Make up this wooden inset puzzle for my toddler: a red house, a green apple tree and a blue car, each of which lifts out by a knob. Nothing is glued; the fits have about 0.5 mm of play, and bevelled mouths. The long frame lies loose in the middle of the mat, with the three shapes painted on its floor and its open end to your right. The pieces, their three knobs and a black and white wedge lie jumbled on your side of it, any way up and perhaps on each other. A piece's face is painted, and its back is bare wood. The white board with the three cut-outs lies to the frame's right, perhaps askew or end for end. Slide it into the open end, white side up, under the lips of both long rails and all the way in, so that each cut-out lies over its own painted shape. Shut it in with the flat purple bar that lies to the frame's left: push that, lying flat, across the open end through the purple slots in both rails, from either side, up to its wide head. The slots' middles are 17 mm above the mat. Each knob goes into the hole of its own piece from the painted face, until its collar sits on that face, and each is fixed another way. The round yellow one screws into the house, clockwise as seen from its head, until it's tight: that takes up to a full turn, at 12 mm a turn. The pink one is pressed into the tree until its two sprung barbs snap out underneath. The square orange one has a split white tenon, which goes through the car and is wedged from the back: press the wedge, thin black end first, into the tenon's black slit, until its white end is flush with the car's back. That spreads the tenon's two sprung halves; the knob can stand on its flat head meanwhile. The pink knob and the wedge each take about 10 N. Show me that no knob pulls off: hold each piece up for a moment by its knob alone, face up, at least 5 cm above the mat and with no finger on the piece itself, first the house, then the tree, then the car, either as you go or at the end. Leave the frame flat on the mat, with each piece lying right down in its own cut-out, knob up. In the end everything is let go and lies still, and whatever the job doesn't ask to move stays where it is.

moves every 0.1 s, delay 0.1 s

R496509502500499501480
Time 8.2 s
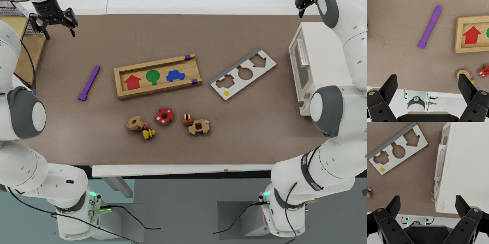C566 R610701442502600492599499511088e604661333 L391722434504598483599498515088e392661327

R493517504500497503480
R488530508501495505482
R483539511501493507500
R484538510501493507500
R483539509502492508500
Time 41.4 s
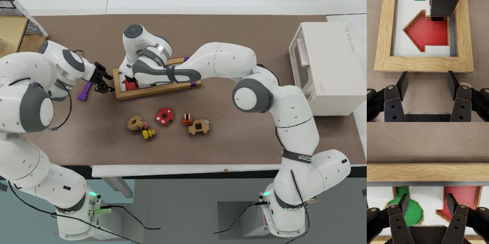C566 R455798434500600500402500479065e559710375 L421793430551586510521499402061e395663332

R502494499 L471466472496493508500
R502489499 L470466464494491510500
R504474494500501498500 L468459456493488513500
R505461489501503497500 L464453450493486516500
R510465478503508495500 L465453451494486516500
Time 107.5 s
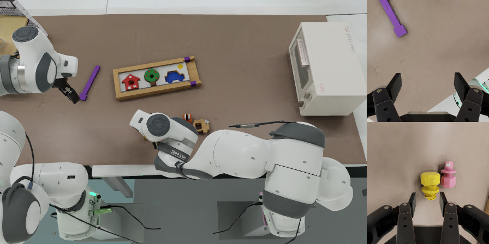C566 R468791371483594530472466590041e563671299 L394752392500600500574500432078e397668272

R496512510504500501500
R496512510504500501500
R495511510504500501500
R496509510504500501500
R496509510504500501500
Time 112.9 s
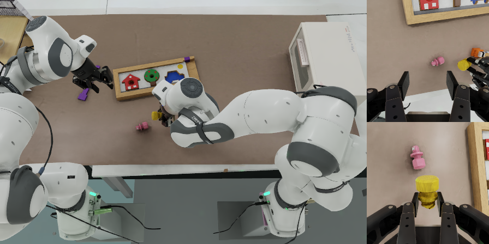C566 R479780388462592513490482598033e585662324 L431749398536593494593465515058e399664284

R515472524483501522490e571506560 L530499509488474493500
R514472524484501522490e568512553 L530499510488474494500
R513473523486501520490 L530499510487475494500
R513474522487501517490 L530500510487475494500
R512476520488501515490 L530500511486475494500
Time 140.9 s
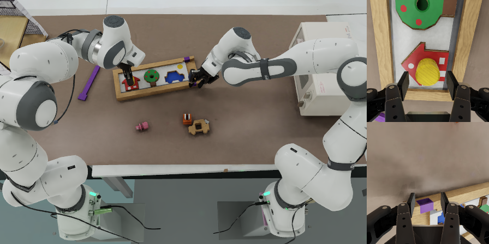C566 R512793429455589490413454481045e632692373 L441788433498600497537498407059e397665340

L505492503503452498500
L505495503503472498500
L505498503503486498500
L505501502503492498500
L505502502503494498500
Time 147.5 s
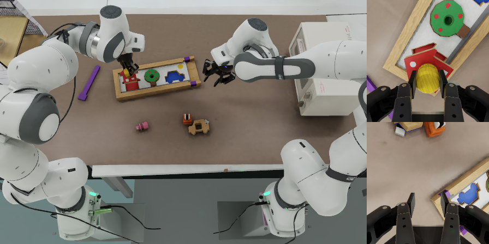C566 R530775422464593493412469536045e636675350 L443775435499600502571501430036e401663331

R537488482491527490500 L500491499
R536488483491527490500 L500491499
R535488483492527490500 L499492499
R535489484492527491500 L499494499
R535488484492528491500 L499497499
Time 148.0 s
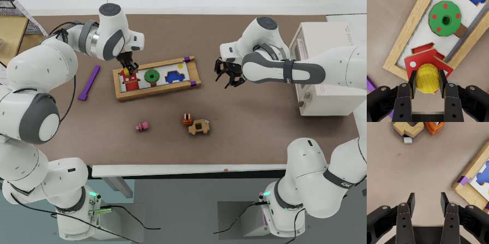C566 R540771418471595494425481563045e637670339 L443773435500600500570500429036e401663331

R536488484493528492500
R536487484493528492500
R535486484494528492500
R535485483494528492500
R535484483495528492500
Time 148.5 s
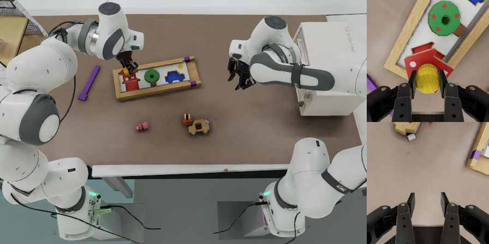C566 R552767415478597495449493586045e638668328 L443772434500600500570500429036e401662330

R535483483496528493500
R536482483497528493500
R536481483498528494500
R537480482498528494500
R538480482499528494500
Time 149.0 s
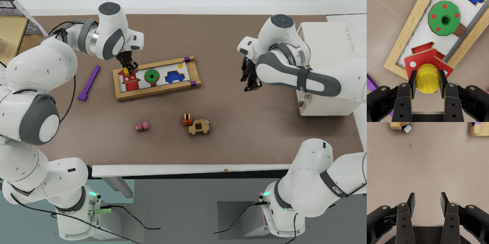C566 R563763411486599495485503599045e638667318 L443772434500600500570500429036e401662330

R539479482500528493500
R539480483501527493500e512508459
R539480484502526493500e510508460
R537482485502524493500
R535484485502523493500
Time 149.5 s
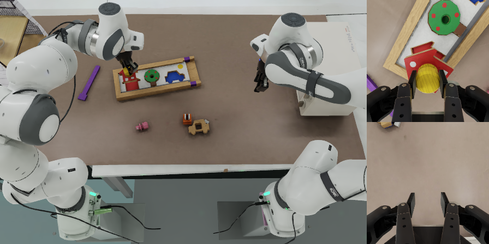C566 R573758408491599496514506599045e639667310 L443773434500600500570500429036e401662330

R527487488502516494500
R525488489503514494500
R524488490503513494500
R522489491503511495500
R521489491503510495500
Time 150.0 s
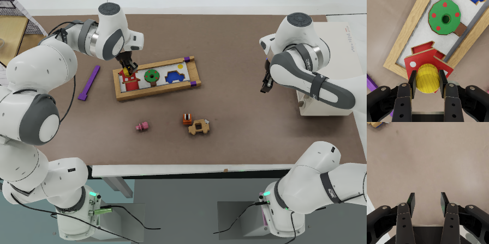C566 R579756406494600496533506594045e639667304 L442773434500600500570500429036e401662330

R521490491503510495500
R522490491503510495500
R522489491504510495500
R523489490504510495500
R523489490504510495500
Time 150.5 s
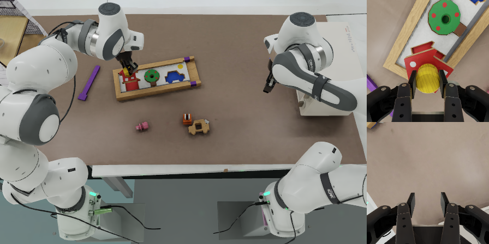C566 R582755405496600496543505590045e639668302 L443773434500600500570500429036e401662330

R520490491503508495500
R517491492503506496500
R515492493503504496500
R514493494503503496500
R514493494503503496500
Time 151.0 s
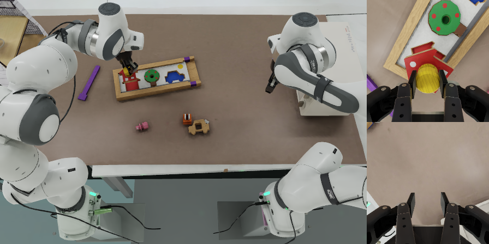C566 R584754404497600497547505588045e639668300 L443773434500600500570500429036e401662330

R514492494504503496500
R511493494503502497500
R507495495
R504498497
hold
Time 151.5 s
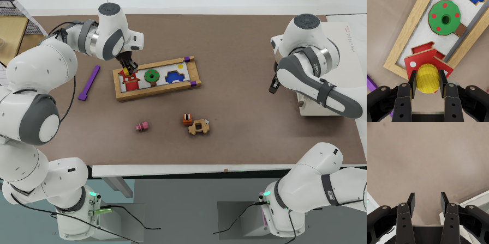C566 R587752403500600499549500587045e641669297 L443773434500600500570500429036e401662330

hold
R499501501
R499501502
R499501502
R499501502
R499501502
R499501502
R499501502
R499501502
R499500502
R499500502
R499499502
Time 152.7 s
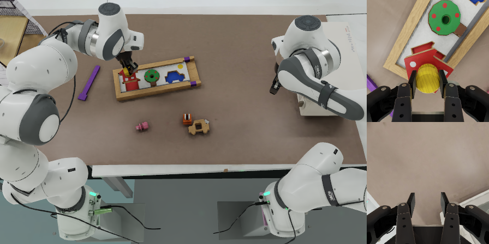C566 R587753402500600499549500587045e641670296 L443773434500600500570500429036e401662330

R499498503
R499498503
R499498502
R499499501
hold
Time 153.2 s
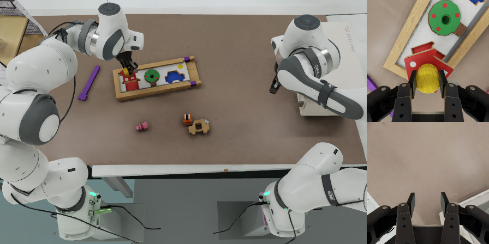C566 R587752403501600500549500587045e641670296 L443773434500600500570500429036e401662330

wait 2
L500506500
L500513501
L500522501
L500527501
L500525503
L501523504
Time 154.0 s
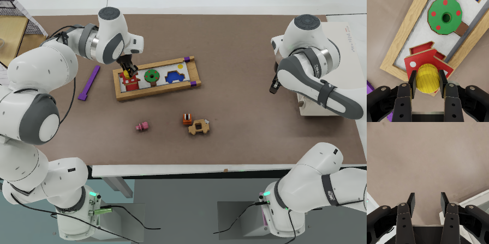C566 R587752403501600500549500587045e641670297 L442777433501600501570500429036e401663331

L501521506
L500517506
L500516506
L500516506
L500516506
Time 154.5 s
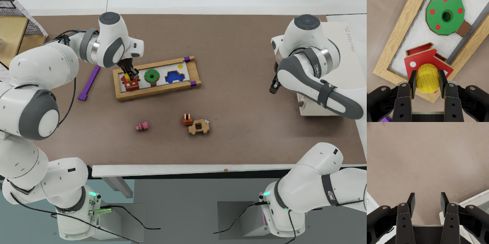C566 R587752403501600500549500587045e641670297 L443782433502600500570498428036e400663334

L500514506
L500514506
L500515506
L500513505
L500511505
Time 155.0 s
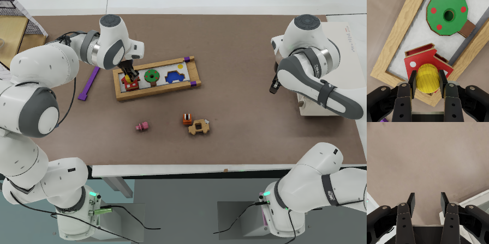C566 R587752403501600500549500587045e641670297 L443785433502600500570498428036e399664335

L500509505
L500507506
L500507506
L501506505
L503504504
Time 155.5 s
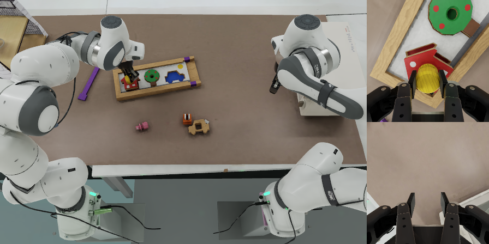C566 R587752403501600500549500587045e641670297 L442786434501600500570500429036e399664337

L503501504
L503499504
L502497503
L500498501
L499498499
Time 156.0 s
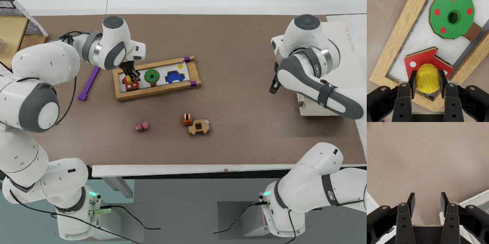C566 R587752403501600500549500587045e641670297 L443788435501600501570500429036e398665339

L499499498
L499499498
L499499498
L499499498
hold
hold
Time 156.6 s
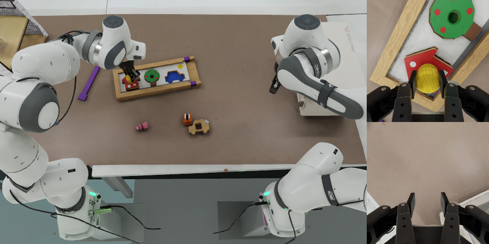C566 R587752402500600499549500587045e641670297 L443787435501600500570500429036e398665339

L500501501
L501502502
L501503502
L501505502
L501506502
L501507502
L501509501
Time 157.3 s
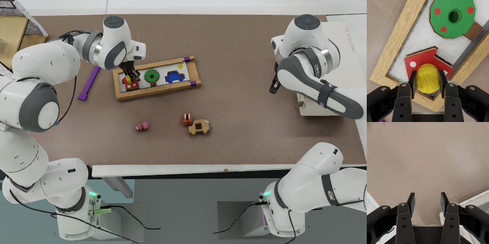C566 R587752402500600499549500587045e641670297 L442788435500600500570500429036e398665339

L501511500
L501512500
L501512499
L501510500
L500509500
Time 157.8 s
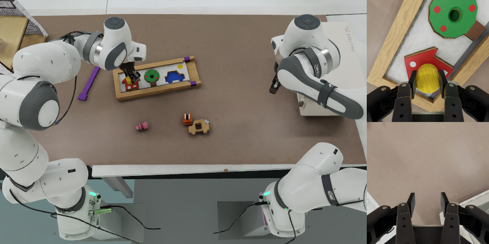C566 R587752402500600499549500587045e641670297 L443790434500600499570500429036e398666340

L500507500
L500506500
L500505500
L500505500
L500505499
L500505499
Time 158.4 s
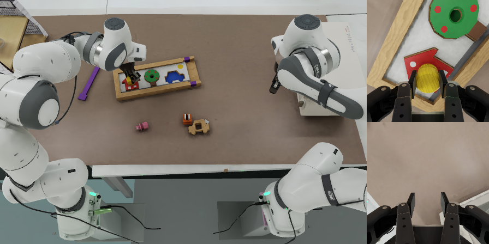C566 R587752403500600499549500587045e641670297 L443791435500600499570499429036e398666341

L500505499
R493502499500504501505 L500505499501500500514
R485504498500508502505 L500505499501500500514
R480506498499512503505 L500505499501500500514
R476508497499514502500 L500504499500500500508
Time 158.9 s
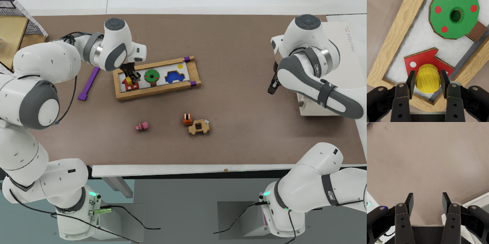C566 R585752402497600499551502586050e641670297 L443791435500600500570500429045e398666341

R469511496498518502500 L500495499
R462513495497522502500 L500485500
R457514494496524503500 L497470498
R456515494496525503500 L494455496
R468512496497520501500 L494455494
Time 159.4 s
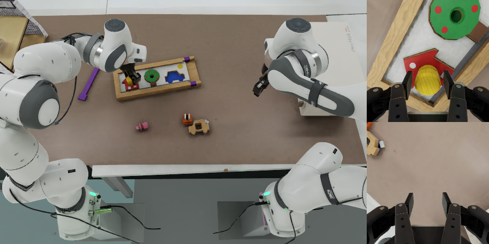C566 R572756400490599497569509572050e638667300 L443791435500600500570500429049e398666340

R472511496497518500500 L484456484
R473509496497517501500 L475461475
R470509495497518502500 L467465467
R478508496498514501500 L471473471
R477508495497514500500 L469474468
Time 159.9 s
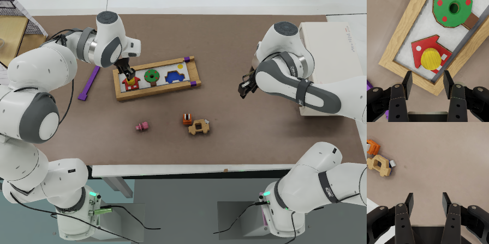C566 R560759399485599495583515553050e632664304 L436779431499600500571501430049e401662328

R475509495496515501500 L469475465
R470509495496516501500 L466473462
R476508496497513500500 L472477467
R476509496497513500500 L472475466
R474509495496515501500 L472475464500503498500
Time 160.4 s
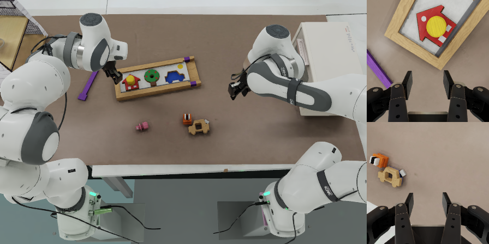C566 R552762398481598494590520540050e629663307 L426773423498600500571501430049e403660315

R470510495496517501500 L470473461500503498500
R476509495497513500500e483495506 L478477466500503497500
R474510495496514500500 L479476465500502497500
R472510495495515501500 L479476463500503497500
R471511495495517501500 L477476462500503497500
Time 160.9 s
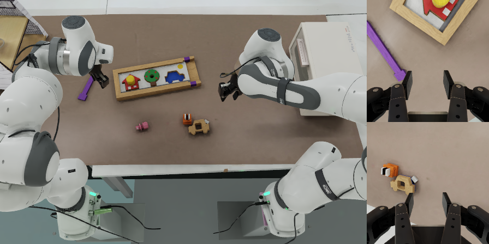C566 R542764396476597492594525521050e624661310 L414766414497600499571502430049e405661301

R467512495494519501500 L475475460501503497500
R462513494493521501500 L475474459501503496500
R467511495494517501500 L483477464501503496500
R463512495492518501500 L484478465501503496500
R458512495491520501500 L484479465501503496500
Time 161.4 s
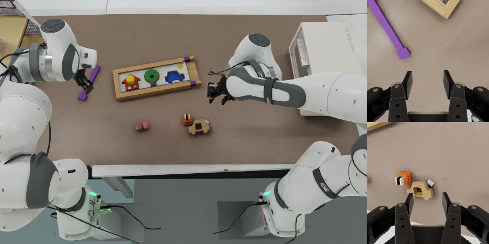C566 R532768394470595491595530500050e618660313 L403760405497600499572502430049e406663289

R467508497493516500500 L491483472501503496500
R463510496493517500500 L491484473501504497500
R458510496491519501500 L491484474501504497500
R466508496493515500500 L494487478500504497500
R463510496492516500500 L495488480501504498500
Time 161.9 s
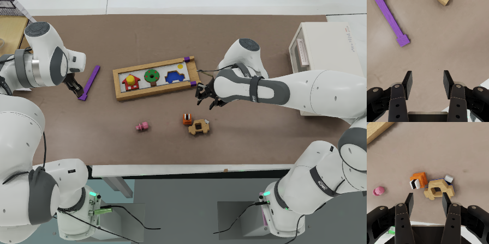C566 R519772392465593489592532476050e611659318 L397756398498600499572501431049e406666281

R458511496490519501500 L495490481501504498500
R465508496492515501500 L498491484500504499500
R461510496491516500500 L496491483500504499500
R457511495490518500500 L495490483500504499500
R464508495492514500500 L496491484501504499500
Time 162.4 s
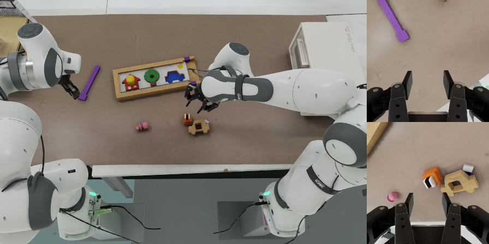C566 R508775391460590487583530454050e603659322 L395754396499600499572500431049e407667277

R460510494491515500500 L497492486501504500500
R456511494489518501500 L498493487501504500500
R464508495491514501500 L499493487500504500500
R460510494490515500500 L499493488500504500500
R456511494489517501500 L500493488500504500500
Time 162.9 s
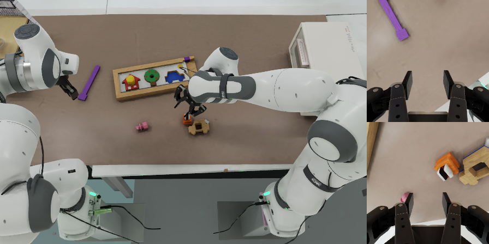C566 R495779389454588485570525434050e593660326 L394754394500600499572499430049e407668275

R450511493487519501500 L499494491501503500500
R447513492486519501500 L499495493
R449514492486518500500 L499498496
R452513493487517500500
R464509495491512500500 L501501501
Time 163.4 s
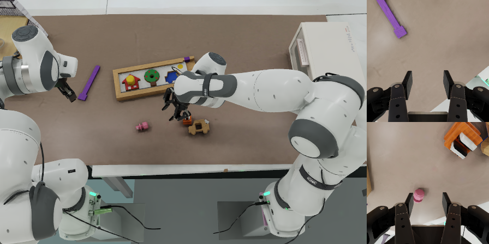C566 R482782387449584483553516417050e584662329 L394752391499600500570501428049e408670272

R469507495492509500500 L503502502
R471505494492509501500 L503501503
R476502494494507501500 L504501503
R477502493494506500500 L504501503
R477502492495505500500 L503501503
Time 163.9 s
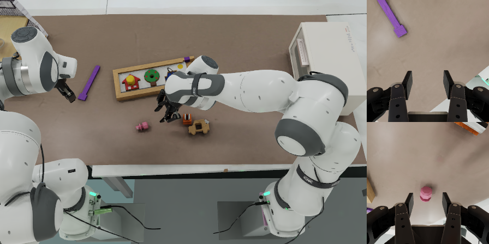C566 R474785387446582482543509410050e577665331 L393752391499600501570501428049e408670272

R477502492494505500500 L502501503
R477502492495505500500 L501501503
R478503492495505500500 L501501503
R479503492495504500500 L501501503
R479503492495504500500 L500501503
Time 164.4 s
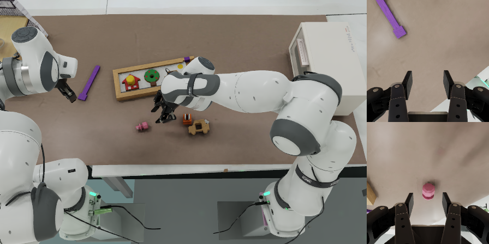C566 R470786386445581482537504407050e575666332 L394752391500600501570501429049e408670272

R479502492495504500500 L500500503
R482501492496503500500 L500500503
R484501492497502500500 L500499503
R487500493 L500498502
R488499493 L500498502
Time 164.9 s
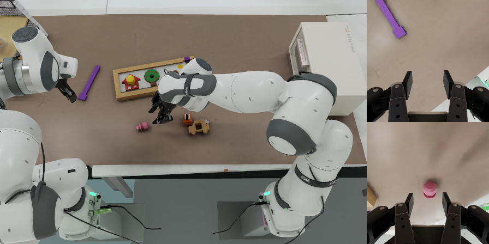C566 R468787386444580481534501406050e573667333 L394753392500600500570500429049e408669273

R488499493 L500498501
R488499493
R490500493
R493501496
R497501499
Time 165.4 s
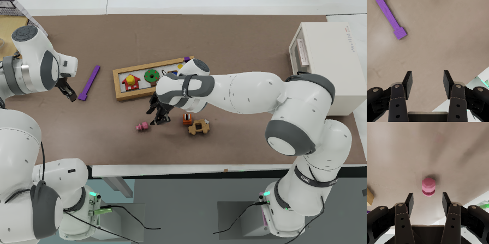C566 R465787384444580480533500406050e572667333 L394752392500600500570500428049e408669273

hold
hold
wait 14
R499504498
R497508497
R495515496
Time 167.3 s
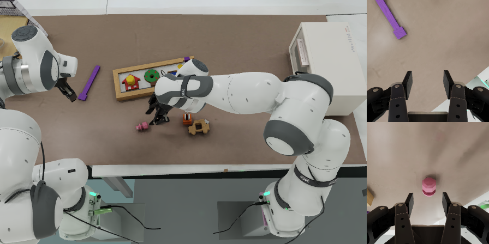C566 R464787384444580480533500405050e571668333 L394752392500600500570500429049e408669273

R492521495
R492521496
R491521497
R489519498
R488516499
